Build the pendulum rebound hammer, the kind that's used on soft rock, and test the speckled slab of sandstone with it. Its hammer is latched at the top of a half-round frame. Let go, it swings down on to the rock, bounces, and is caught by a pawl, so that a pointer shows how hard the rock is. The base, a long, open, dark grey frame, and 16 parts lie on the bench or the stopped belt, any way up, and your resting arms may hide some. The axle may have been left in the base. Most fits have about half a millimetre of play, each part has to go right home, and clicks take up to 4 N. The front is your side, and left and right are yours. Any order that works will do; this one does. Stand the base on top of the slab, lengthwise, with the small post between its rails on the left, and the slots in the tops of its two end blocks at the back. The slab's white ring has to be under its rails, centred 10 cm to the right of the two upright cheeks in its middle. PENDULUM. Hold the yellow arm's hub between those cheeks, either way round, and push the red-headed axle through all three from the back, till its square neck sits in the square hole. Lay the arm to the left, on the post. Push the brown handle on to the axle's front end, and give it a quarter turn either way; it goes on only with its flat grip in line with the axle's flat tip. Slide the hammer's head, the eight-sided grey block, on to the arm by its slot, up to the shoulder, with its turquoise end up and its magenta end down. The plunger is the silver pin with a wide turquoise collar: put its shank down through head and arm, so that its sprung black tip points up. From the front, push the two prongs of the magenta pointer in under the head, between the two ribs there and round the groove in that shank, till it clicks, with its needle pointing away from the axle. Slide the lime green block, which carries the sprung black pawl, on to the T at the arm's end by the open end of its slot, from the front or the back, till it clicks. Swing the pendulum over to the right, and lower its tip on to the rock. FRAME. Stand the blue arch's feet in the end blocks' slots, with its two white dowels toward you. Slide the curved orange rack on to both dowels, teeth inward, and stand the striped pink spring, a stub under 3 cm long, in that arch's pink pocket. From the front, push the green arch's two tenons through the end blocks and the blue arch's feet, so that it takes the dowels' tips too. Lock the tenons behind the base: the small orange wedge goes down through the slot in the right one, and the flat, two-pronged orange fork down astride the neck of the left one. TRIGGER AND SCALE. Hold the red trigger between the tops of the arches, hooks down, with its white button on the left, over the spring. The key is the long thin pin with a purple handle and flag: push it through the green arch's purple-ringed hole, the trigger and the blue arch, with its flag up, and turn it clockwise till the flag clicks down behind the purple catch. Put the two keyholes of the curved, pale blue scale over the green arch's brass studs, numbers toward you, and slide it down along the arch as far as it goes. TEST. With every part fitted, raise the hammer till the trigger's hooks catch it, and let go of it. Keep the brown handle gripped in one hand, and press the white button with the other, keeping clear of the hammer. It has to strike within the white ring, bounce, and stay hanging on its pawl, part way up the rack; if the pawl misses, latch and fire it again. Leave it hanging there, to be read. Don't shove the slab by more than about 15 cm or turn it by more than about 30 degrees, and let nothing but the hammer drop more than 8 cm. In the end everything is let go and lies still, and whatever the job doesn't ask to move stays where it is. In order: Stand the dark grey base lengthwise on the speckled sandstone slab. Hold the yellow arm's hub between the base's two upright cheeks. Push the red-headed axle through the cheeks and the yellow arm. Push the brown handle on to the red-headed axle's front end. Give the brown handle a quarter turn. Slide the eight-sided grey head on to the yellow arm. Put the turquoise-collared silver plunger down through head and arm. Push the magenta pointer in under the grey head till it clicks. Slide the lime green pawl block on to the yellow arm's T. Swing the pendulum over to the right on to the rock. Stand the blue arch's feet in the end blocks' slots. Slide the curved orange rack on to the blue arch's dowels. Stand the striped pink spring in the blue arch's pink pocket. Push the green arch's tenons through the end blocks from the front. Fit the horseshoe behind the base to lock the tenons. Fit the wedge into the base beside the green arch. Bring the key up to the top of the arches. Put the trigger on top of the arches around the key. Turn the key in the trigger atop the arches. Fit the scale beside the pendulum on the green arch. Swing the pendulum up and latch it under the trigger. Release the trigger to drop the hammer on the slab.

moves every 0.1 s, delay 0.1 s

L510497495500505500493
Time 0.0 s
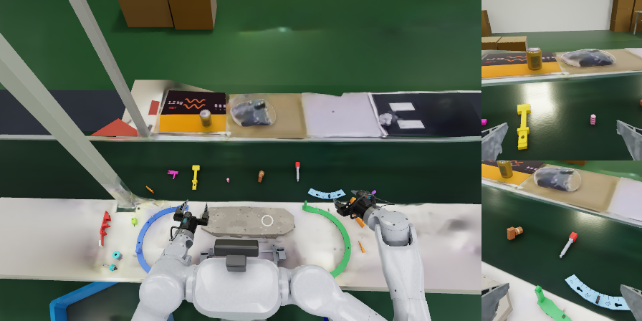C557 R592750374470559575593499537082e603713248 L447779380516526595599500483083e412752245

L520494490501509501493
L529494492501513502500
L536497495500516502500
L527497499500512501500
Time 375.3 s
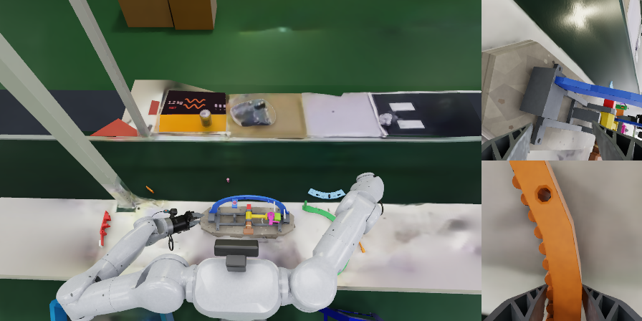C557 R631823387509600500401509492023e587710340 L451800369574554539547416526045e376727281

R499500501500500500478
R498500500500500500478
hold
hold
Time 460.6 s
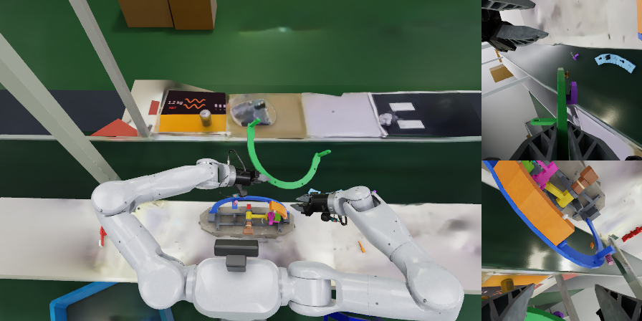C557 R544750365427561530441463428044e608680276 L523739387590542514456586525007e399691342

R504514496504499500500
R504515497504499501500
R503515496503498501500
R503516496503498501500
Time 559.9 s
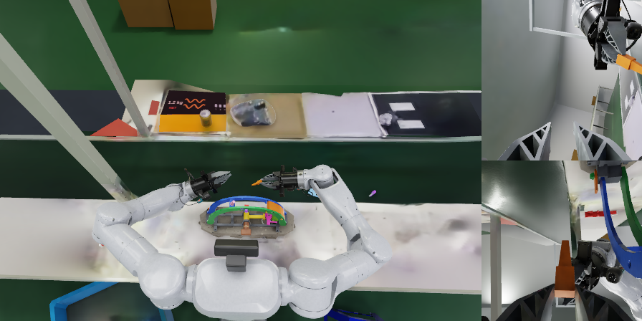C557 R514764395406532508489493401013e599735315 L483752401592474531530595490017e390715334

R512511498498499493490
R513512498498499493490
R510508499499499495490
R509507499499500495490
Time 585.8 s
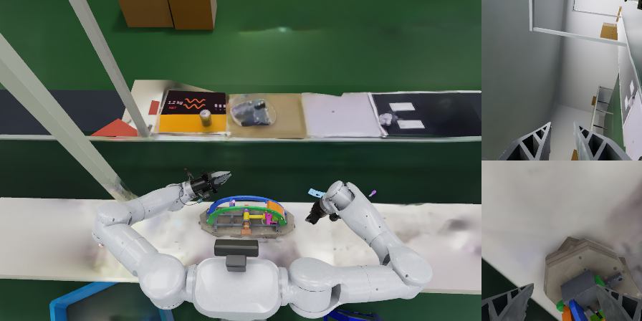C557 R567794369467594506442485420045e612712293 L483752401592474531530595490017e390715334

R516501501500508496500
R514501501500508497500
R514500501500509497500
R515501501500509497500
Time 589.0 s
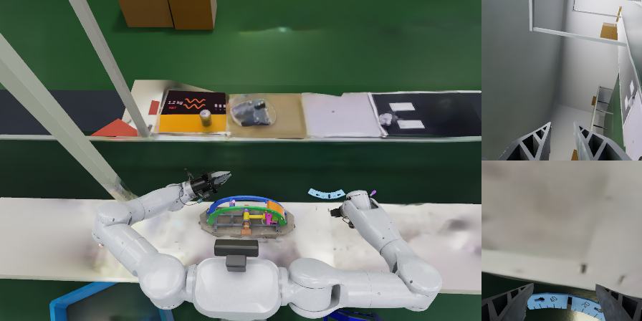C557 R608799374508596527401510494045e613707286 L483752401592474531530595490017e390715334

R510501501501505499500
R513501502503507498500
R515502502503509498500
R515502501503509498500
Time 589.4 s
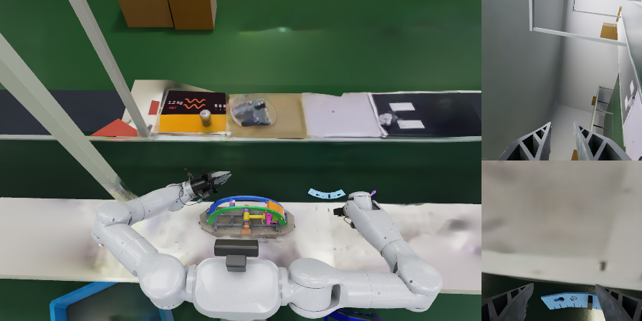C557 R612800374513595529401512503045e613706286 L483752401592474531530595490017e390715334

R510501501502505499500
R509502501502505499500
R513501502503508499500
R515502502503509499500
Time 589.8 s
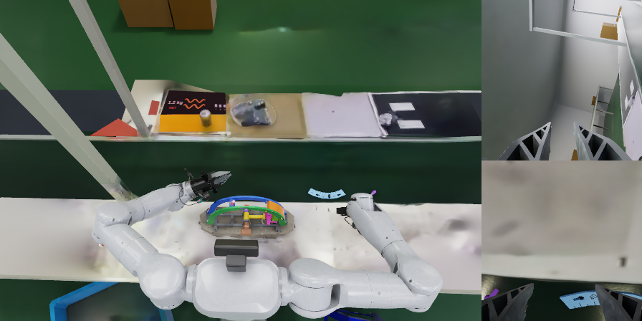C557 R617801375517593531402514513045e613706286 L483752401592474531530595490017e390715334

R515502502503508498500
R514502504504508498500
R512503505504509499500
R513503505504509499500
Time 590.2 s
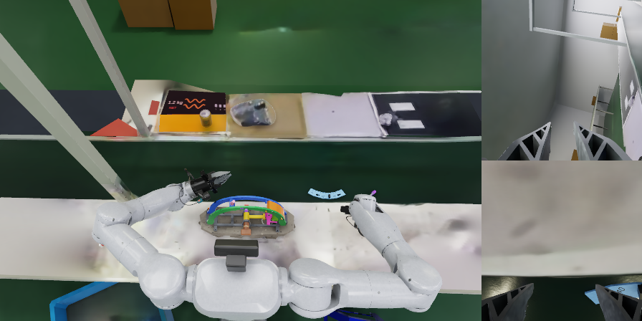C557 R623801377524591533405515526045e613707286 L483752401592474531530595490017e390715334

R511503505504508499500
R510502507504508499500
R510502509504508499500
R510502511505508499500
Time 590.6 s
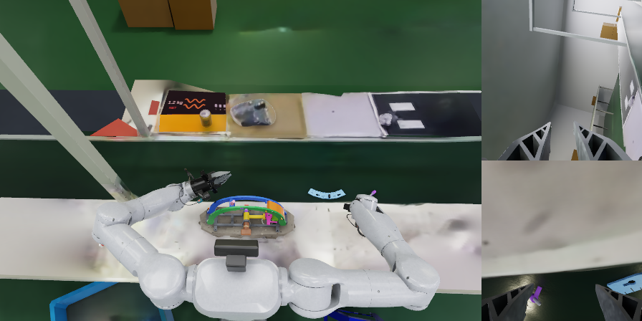C557 R628802379530589535409515538045e613709288 L483752401592474531530595490017e390715334

R509501511505508500500
R508501511505507500500
R508501513505508499500
R508501514505508499500
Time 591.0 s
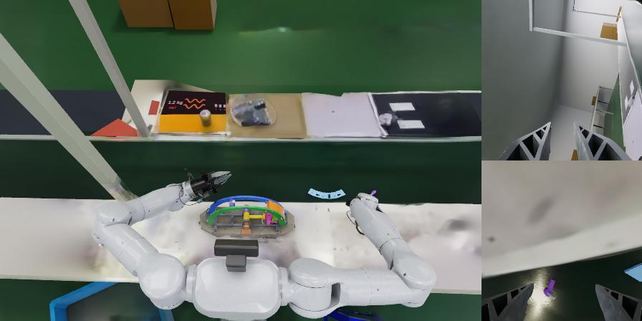C557 R633803382535586537414514550045e612711290 L483752401592474531530595490017e390715334

R507500515506507500500
R508500514506508499500
R508500514506508499500e497516505
R505501515506507500500e497517505
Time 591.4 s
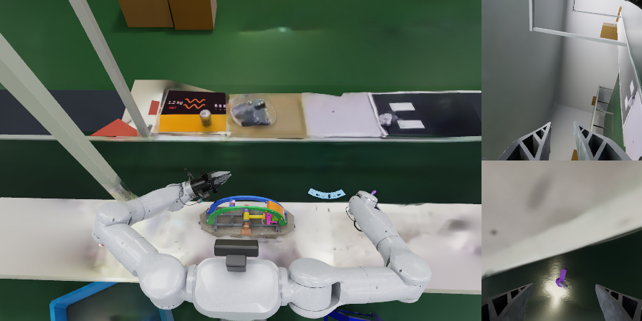C557 R637802388541582540421511560045e612715293 L483752401592474531530595490017e390715334

R505505509505507500500
R503505506503504500500
R503502508503504500500
R505502509504505500500
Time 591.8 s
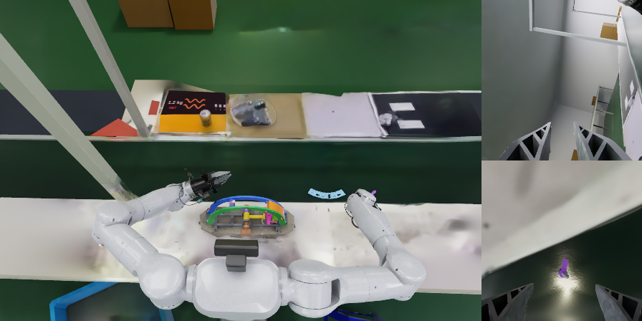C557 R639804390545580540426508566045e611720295 L483752401592474531530595490017e390715334

R504502510505505500500
R504501509504504500500
R503501508504504500500
R503500508504504500500
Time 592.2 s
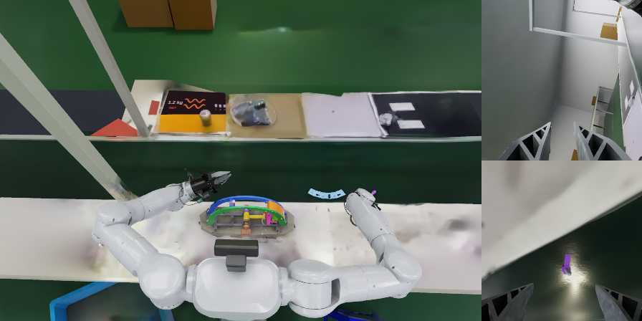C557 R641805393548577542430505571045e610722296 L483752401592474531530595490017e390715334

R503500507503503500500
R502500506502502500500
R502500505
R502500506502501500500
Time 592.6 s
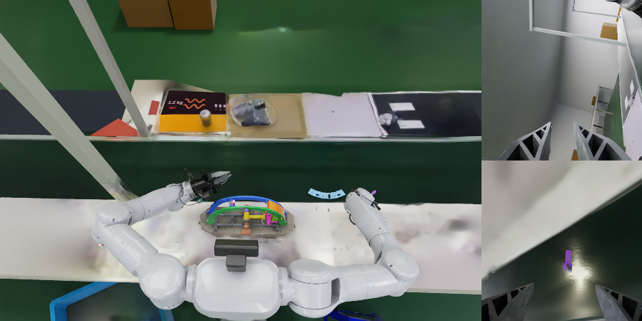C557 R642806395549576542432504573045e609724298 L483752401592474531530595490017e390715334

R502500506503502500500
R502501506503502500500
R502501506
R502501505
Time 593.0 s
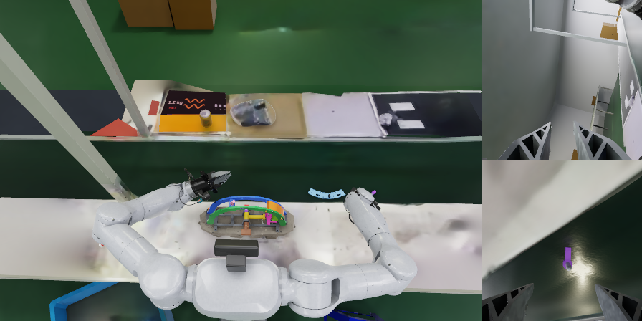C557 R644806396551575542434502575045e609725299 L483752401592474531530595490017e390715334

R502501506502501500500
R502501506
R502501506502502501500
R502500505
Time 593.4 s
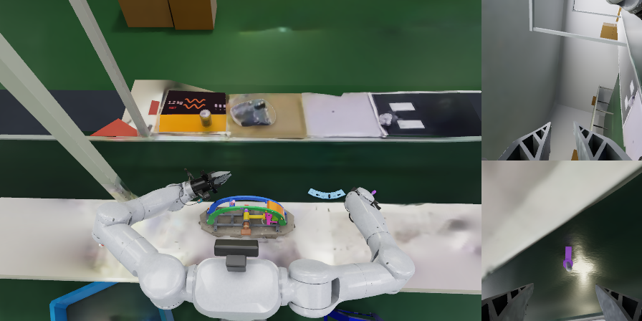C557 R645807397551575543435501576045e608727300 L483752401592474531530595490017e390715334

R500499505
R499499504
R499499503
R500498502
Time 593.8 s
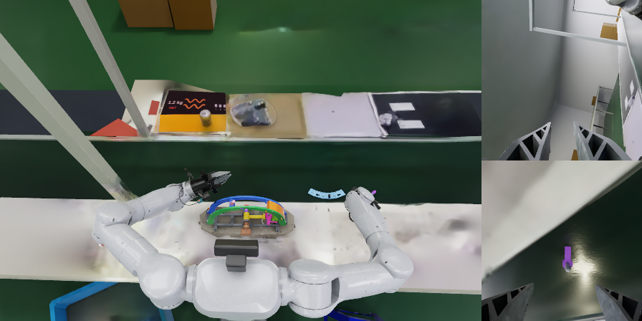C557 R645807398551575543436500576045e608727300 L483752401592474531530595490017e390715334

R499498502
R500498502
hold
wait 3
R503504503500500500477
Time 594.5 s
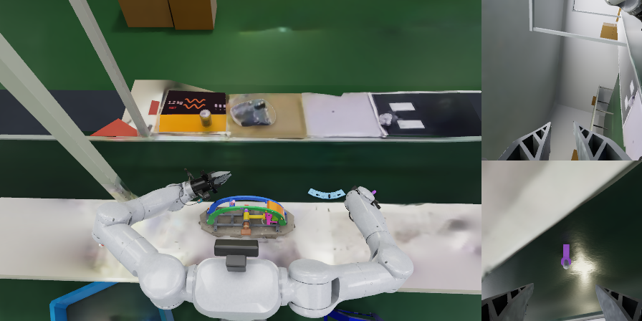C557 R645807398551574543436500576045e608728301 L483752401592474531530595490017e390715334

R506507506500500500477
R505507505500500500486
R503508504
R504508504
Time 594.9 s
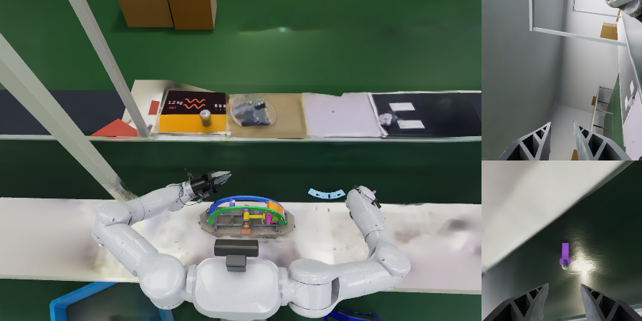C557 R647809400551574544436499576023e607729302 L483752401592474531530595490017e390715334

R504508504
R504507503
R503507503
R503507503
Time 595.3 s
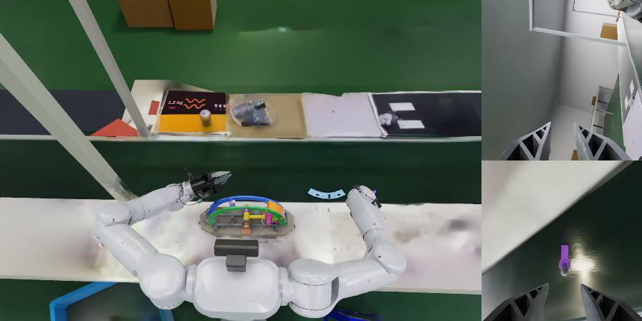C557 R649812402551574544436500576023e605731305 L483752401592474531530595490017e390715334

R502506502
R502505501
R502505501
R502505502
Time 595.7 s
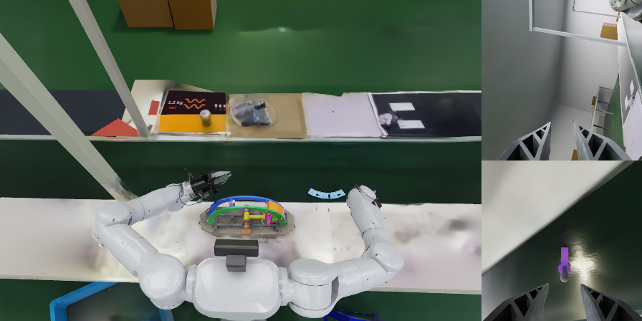C557 R650813403551574544436499577023e604733306 L483752401592474531530595490017e390715334

R501505502
R502505502
R502505501
R502504501
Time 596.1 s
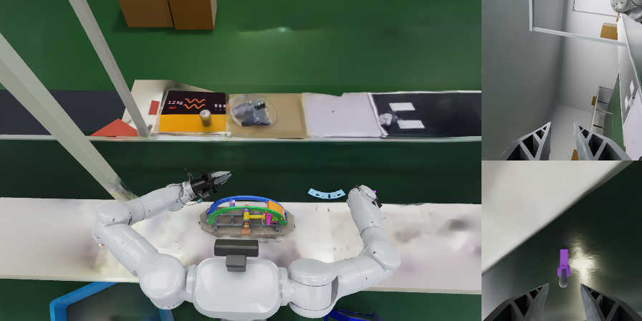C557 R651815404551574544436499577023e603734308 L483752401592474531530595490017e390715334

R501504501
R501504501
R502505501
R502505502
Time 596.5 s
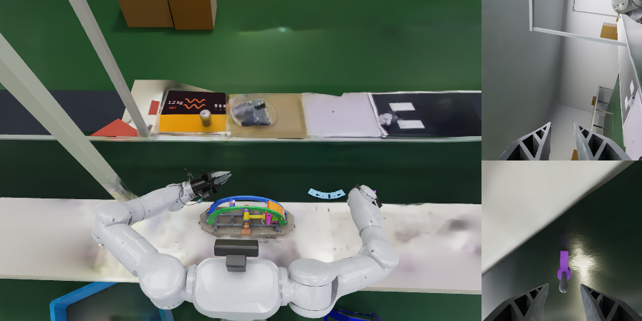C557 R652816405551574544436499576023e602734309 L483752401592474531530595490017e390715334

R501504501
R500502500499500500477
R500501499499500500477
R500501499500500500490
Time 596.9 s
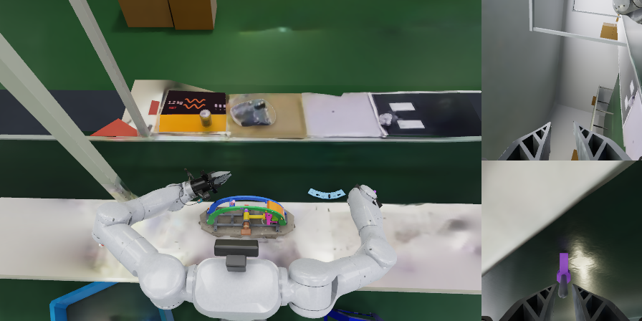C557 R652817405551574543436500577005e602735310 L483752401592474531530595490017e390715334

hold
hold
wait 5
R498495499 L503498500498501502523
R497489499501500502496 L505495500497502503523
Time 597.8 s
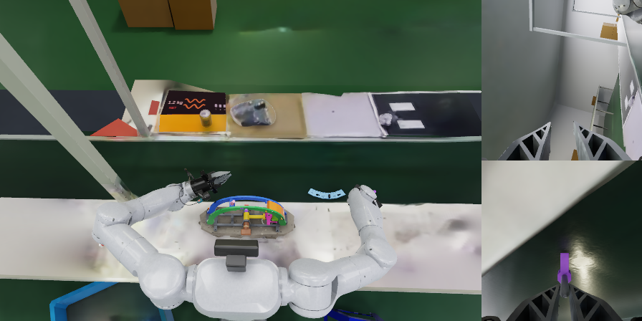C557 R652816405551575543436500577005e602734309 L484752401592476531529595488026e390714334

R498484501502500503496 L505491499497502503513
R501483501503501502496 L505492499497502503500
R496486501503501503496 L505492499496502503500
R491488500504501505496 L506493500496502504500
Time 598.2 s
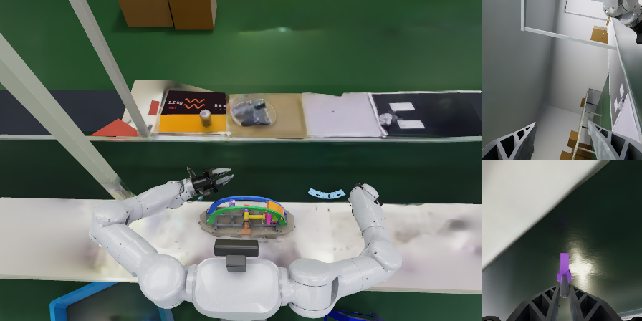C557 R649812405547576545436494577005e604732306 L486749401594482529524595482039e389711333

R490488500504501505496 L507492499496502504500
R491489499504501505496 L507492499496502504500
R490489500504501505496 L507492499496503504500
R493490500503501504496 L506493499496502503500
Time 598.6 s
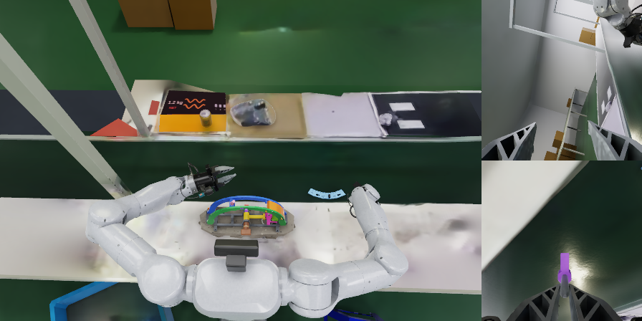C557 R644809404541577548438485577005e607729303 L489747401596489527518595475039e388707333

R492490500503501504496 L506494499497502503500
R490490500504501505496 L507496499496502504500
R489490500504501505496 L508496500496502504500
R490491500503501505496 L509496498496502504500
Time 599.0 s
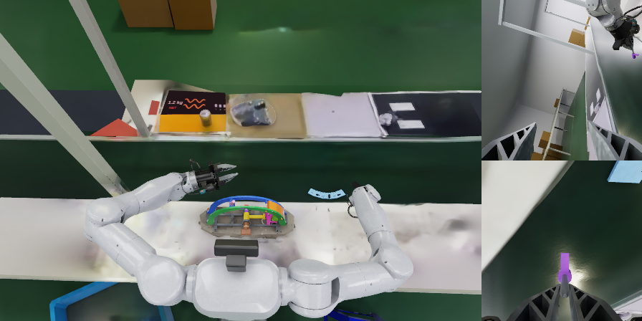C557 R639806404536578551441477577005e608727300 L491745401597496526512594469039e388704333

R489491500503501505496 L509496498496502504500
R489490500504501505496 L509496498496502504500
R494493500502500502496 L506497499498502502500
R495493500502500502496 L506498499498502502500
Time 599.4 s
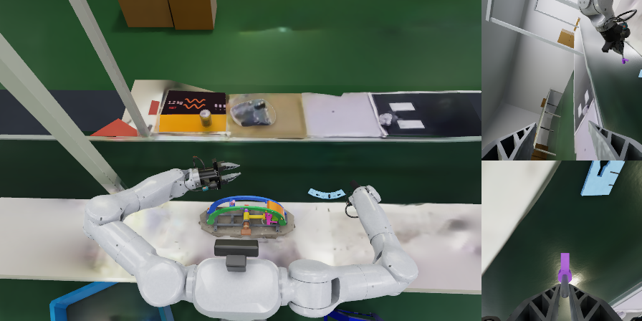C557 R635804403531579553443471577005e609724297 L494744401597501523507593464039e389700334

R490492501503501504496 L508500499497501504500
R489490501503501505496 L510499499496501504500
R489490500503501506496 L510499498496502504500
R489490500503501505496 L510500499496502504500e503497503
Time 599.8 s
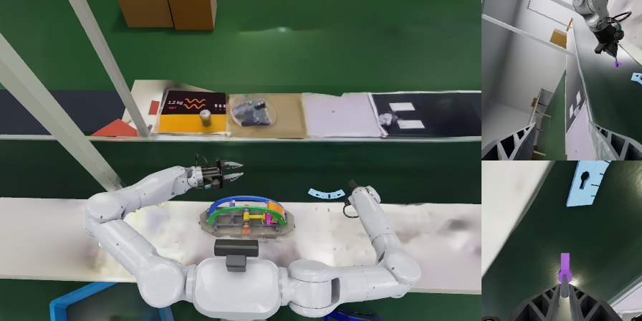C557 R630802403526579556447464576005e610722296 L497744401597508522502591459039e390698335

R489490500503501505496 L510499499496502504500e503497503
R493493501502501503496 L507498499498501502500
R495492501502501503496 L507498499498501503500
R491492501502501504496 L509499499497501504500
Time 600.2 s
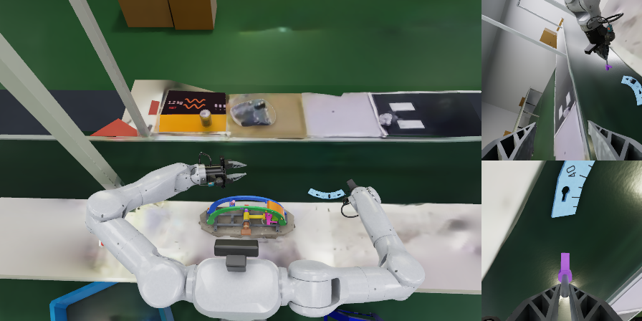C557 R626800403521579557450459576005e611720294 L500744400597513520497589454039e392697337

R489490501503501505496 L511499499497502504500
R488490501503501505496 L510500499496502504500
R489490500503501505496 L510500500496501504500
R488490501503501505496 L510500500496501505500
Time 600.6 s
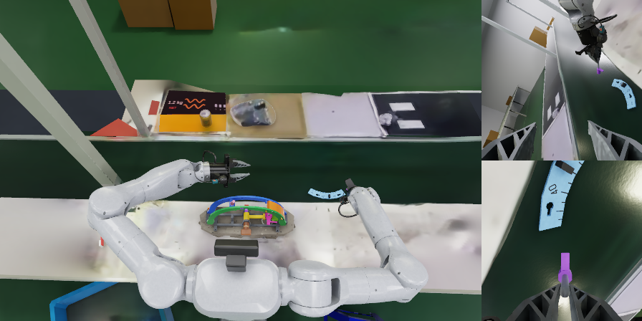C557 R620797402516579559455452575005e612718292 L504743400597520517491586449039e394694338

R494493501502500503496 L506500499498501503500
R494493501502500503496 L506499500498500503500
R491492500502501505496 L507501500496500504500
R488490501502501505496 L510500498496501504500
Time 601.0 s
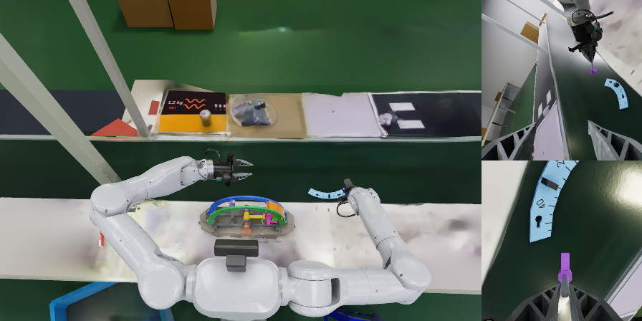C557 R616795402511579561459448575005e612716291 L507744400596525515487582445039e397691340

R489490501502501505496 L510500499497501504500
R488490501502501506496 L510500500497501505500
R489490501502501505496 L510499500496501505500
R494493501502501503496 L506499500498501503500e504500503
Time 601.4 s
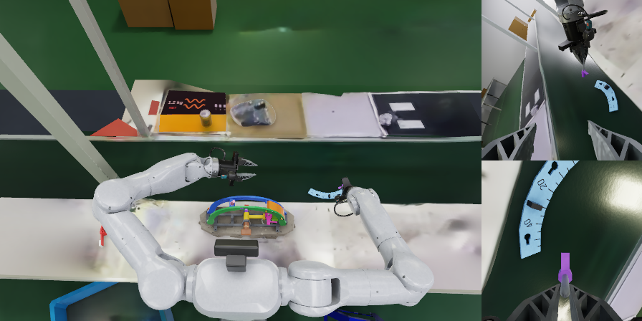C557 R610792402505578562465443574005e612713290 L511744400594532512481578440039e400689342

R493493501502500503496 L506499500498501503500e503501503
R491492501502501505496 L508501500496500503500
R488491501502501505496 L510500500496500504500
R489490501502501505496 L510499499497501505500
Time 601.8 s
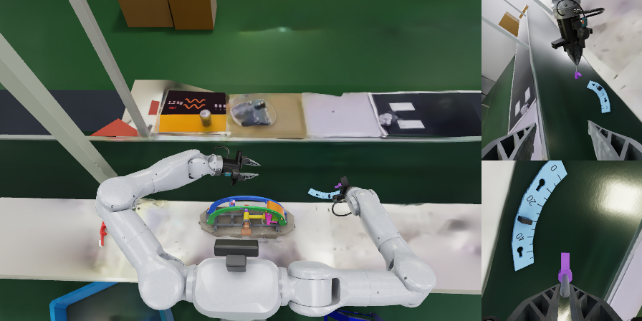C557 R606790401501577564469440574005e613712289 L514744399592537510477574436039e402688344

R488490501502501506496 L510498500497501504500
R489490501502501505496 L510499500497501504500
R493493501 L506500500498500503500
R493493501501500503496 L506500500498500503500
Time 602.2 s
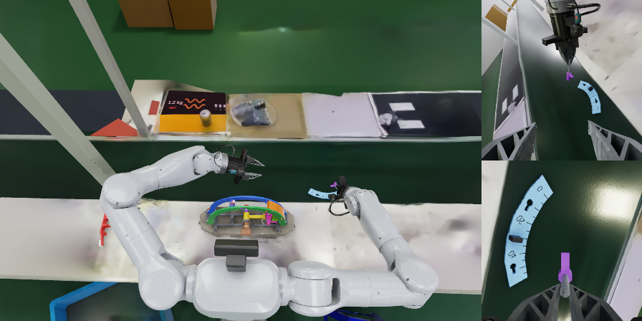C557 R602788401496576565474437573005e613710288 L517744399590542508473570434039e406686345

R490492501501501505496 L507502500497500504500
R488490501502501506496 L509501500497500504500
R488490501502500506496 L509501500496500504500
R489491500501500505496 L509502499496501505500
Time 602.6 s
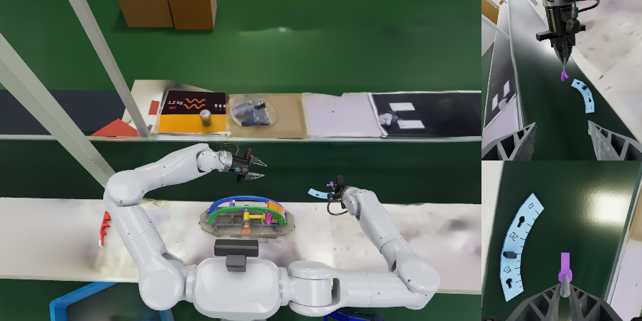C557 R597786401490575566481434572005e613708287 L520745399588548505469564430039e409684347

R488491500501501505496 L509502500497501505500
R493493502502501503496 L506500500499500503500
R493493502502500503496 L506502500498500503500
R490492500501500505496 L506504499497500504500
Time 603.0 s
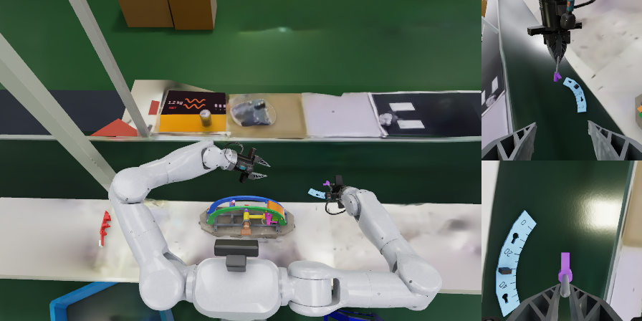C557 R593783401486573567486432572005e613707287 L522747399585553503466559427039e413683349

R487491500500500506496 L508505500497500504500
R488491500501501506496 L507506500496500504500
R487490501502501506496 L507506500496500505500
R488491500501500506496 L508506499496500505500
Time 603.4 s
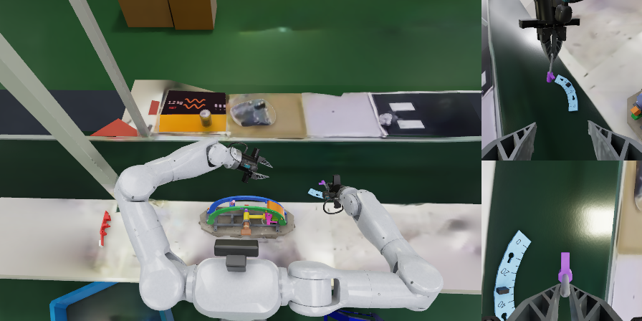C557 R587781400479571567493430571005e613706286 L524749399581558500462553424039e417683350

R494495501 L506503499498500503500
R493494501501500503496 L504503500499500502500
R490492501501501505496 L503504500498500502500e504504503
R487491501500501505496 L504505499498500503500e505505503
